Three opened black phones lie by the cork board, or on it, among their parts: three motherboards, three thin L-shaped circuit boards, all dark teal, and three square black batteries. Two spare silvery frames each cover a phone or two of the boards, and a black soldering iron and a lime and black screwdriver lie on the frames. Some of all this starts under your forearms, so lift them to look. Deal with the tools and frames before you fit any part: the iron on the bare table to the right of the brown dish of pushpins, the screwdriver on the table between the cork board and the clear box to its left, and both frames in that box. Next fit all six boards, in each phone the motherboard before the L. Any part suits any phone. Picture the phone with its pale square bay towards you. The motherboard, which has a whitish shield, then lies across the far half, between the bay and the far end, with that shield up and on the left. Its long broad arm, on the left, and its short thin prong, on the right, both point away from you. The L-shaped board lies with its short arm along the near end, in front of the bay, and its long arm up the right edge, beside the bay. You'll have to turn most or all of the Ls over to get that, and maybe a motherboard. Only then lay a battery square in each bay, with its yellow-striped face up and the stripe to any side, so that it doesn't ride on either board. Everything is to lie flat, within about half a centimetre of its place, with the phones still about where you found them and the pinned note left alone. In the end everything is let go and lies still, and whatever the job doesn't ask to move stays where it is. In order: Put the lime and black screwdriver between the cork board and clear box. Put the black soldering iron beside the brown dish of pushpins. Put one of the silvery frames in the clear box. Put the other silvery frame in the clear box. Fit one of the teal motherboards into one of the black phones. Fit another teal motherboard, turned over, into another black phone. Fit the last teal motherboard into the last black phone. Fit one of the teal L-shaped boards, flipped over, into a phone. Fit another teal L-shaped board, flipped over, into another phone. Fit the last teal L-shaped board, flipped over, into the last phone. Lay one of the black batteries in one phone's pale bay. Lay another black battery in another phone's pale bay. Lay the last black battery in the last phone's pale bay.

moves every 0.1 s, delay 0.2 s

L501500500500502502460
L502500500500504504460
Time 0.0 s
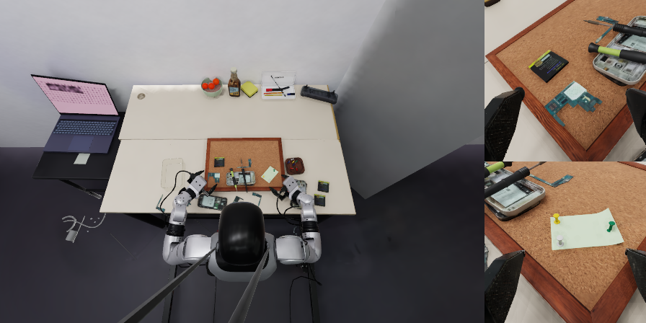C564 R535743341436537567572498569082e561720264 L459731341555540574572522434082e430718262

L505501500501508509464
L506500501501511513483
L508501501501514516493
L508501501501515516500
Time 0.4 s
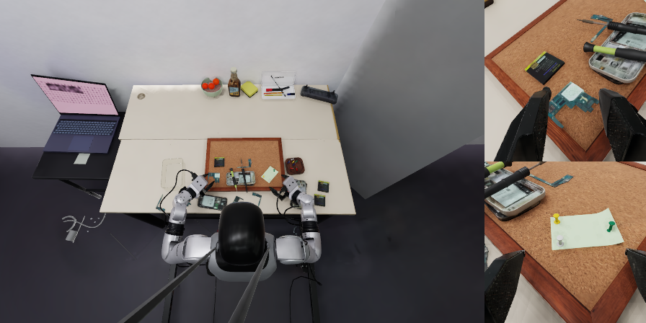C564 R535743341436537567572498569082e561720264 L460731341558543569565527429033e429716264

L508503501501515517500
L508503501501515517500
L508503501501515518500
L507502501501515517500
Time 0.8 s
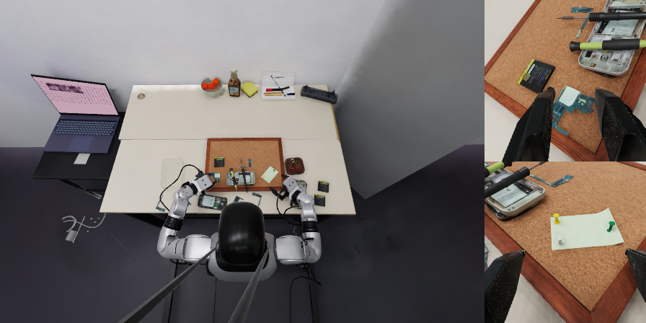C564 R535743341436537567572498569082e561720264 L464731341561553559544539419032e426712269

L507502501501515518500
L506502501501515518500
L506503501501515518500
L505503501501515517500
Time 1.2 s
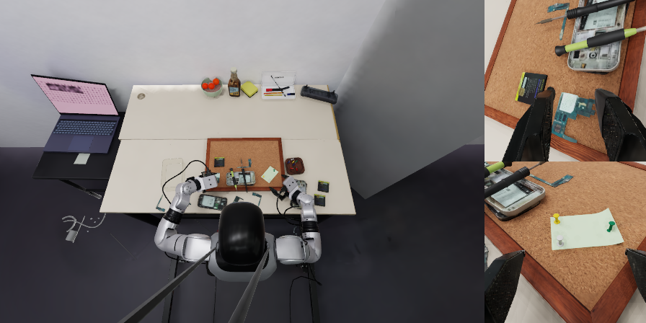C564 R535743341436537567572498569082e561720264 L468732341560564548519547414032e425708275

L505503502502515517500
L504502502502515518500
L504502502502514518500
L504502502501514518500
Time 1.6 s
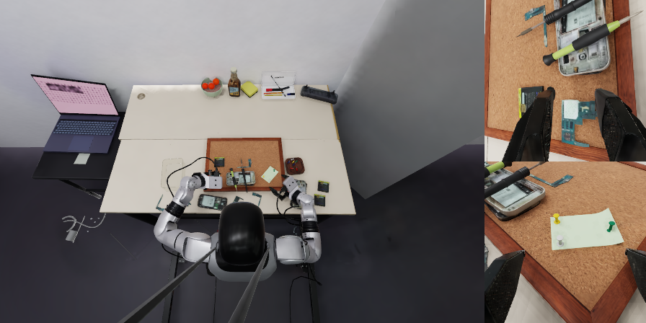C564 R535743341436537567572498569082e561720264 L472732341555575537489551415032e425704283

L504503502501514518500
L504503503502514518500
L505504503502515517500
L505503504502515517500
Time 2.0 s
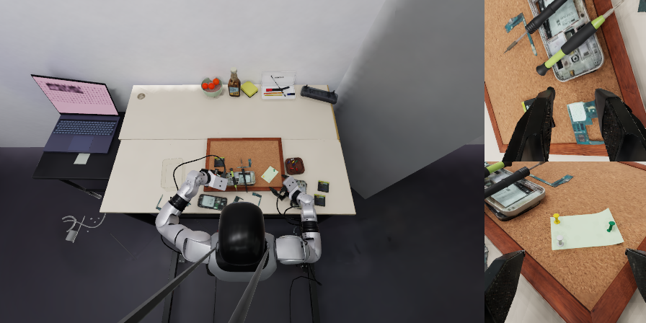C564 R535743341436537567572498569082e561720264 L474733341546584530466548419032e427701288

L505503504502515517500
L505503504502514518500
L505503504502514517500
L505502504502514517500
